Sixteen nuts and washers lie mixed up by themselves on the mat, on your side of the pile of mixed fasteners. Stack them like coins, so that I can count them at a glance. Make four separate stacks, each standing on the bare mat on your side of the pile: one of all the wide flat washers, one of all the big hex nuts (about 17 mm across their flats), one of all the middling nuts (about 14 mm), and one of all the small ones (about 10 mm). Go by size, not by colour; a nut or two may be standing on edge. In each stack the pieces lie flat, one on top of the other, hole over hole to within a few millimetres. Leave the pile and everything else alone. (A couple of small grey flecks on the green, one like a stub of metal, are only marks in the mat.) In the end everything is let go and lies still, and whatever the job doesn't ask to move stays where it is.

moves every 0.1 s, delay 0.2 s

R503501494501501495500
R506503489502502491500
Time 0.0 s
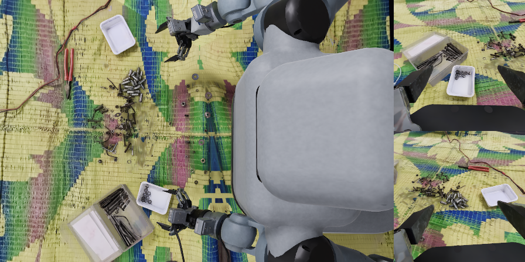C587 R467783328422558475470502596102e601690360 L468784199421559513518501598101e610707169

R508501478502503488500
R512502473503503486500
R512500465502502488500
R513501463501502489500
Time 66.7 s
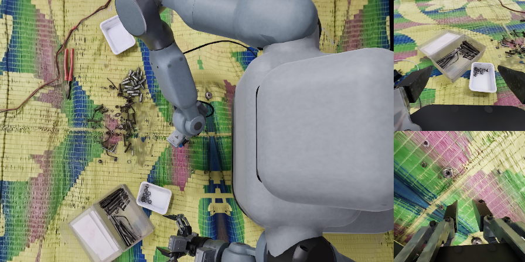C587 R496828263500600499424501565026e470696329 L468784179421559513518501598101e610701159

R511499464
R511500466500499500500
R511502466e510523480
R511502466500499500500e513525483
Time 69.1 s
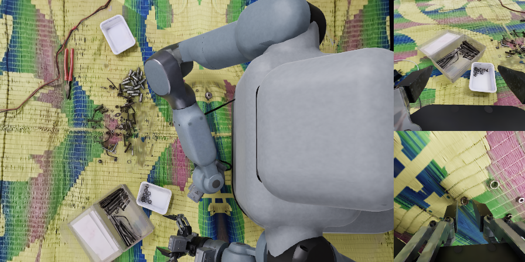C587 R509838223500600500419500558026e484721300 L468784179421559513518501598101e610701159

hold
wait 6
R500500500500500500481
R500500500500500500481
R500494501500500500487
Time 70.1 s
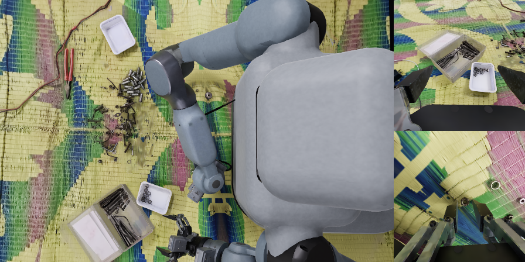C587 R509838223500600500419500558020e484721300 L468784179421559513518501598101e610701159

R499488502500500500495
R496484512500500500495
R492483521500500500495
R489485530
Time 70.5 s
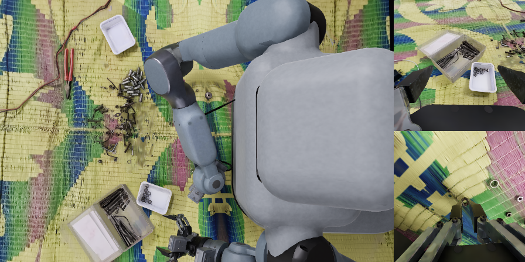C587 R509834224500600499419501558013e482719303 L468784179421559513518501598101e610701159

R488487532
R490491528
R491494530
R491495533
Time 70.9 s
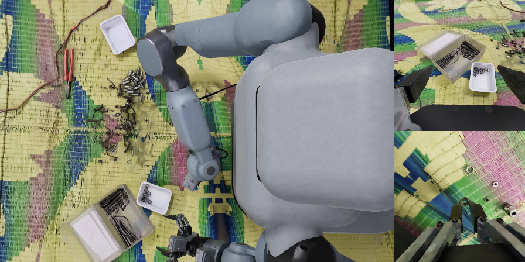C587 R504830235500600499419501559013e479714313 L468784179421559513518501598101e610701159

R489496534e488479522
R490496532e487477519
R488497535
R489499535
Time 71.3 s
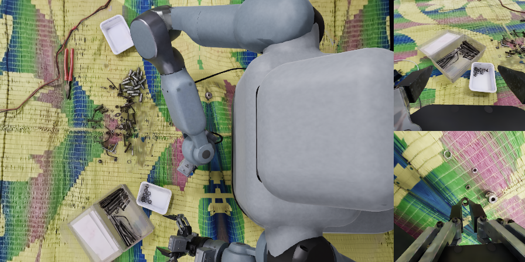C587 R501828246501600499419501558013e476708323 L468784179421559513518501598101e610701159

R490500534
R490500535e491476517
R490500534e489474512
R489501532
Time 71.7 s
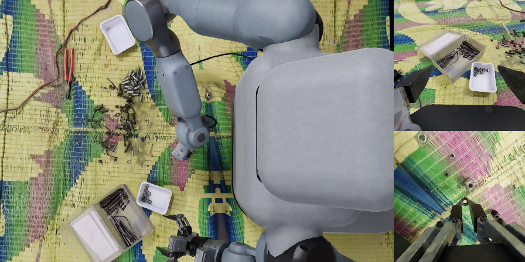C587 R497828259501600498419502558013e474701331 L468784179421559513518501598101e610701159

R492502529
R494502523
R496502517e493486500
R496503515e491485496
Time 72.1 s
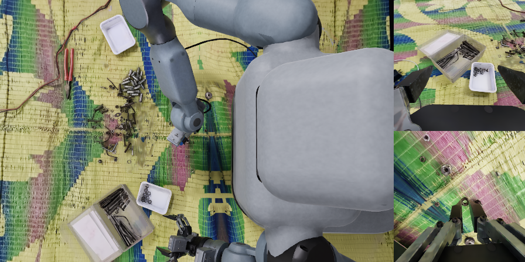C587 R493829270500600499419501558013e472694335 L468784179421559513518501598101e610701159

R496502514
R496503512
R496503510
R496503510e495493497
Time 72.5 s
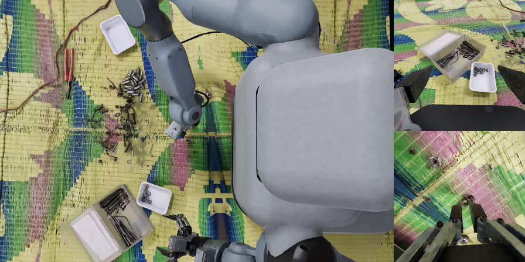C587 R492830273501600499418501558013e470691335 L468784179421559513518501598101e610701159

R497504508e494493494
R497505508
R499506506
R499506503
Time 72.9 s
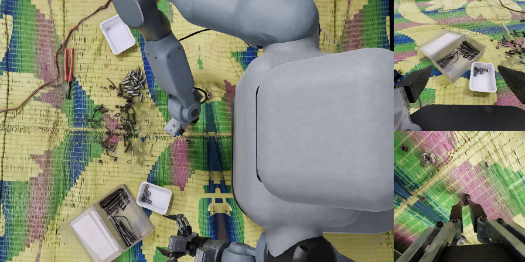C587 R491831276501600499419501558013e469689335 L468784179421559513518501598101e610701159

R501504502
R501503502
R500502502e497497495
R500501502e496497495
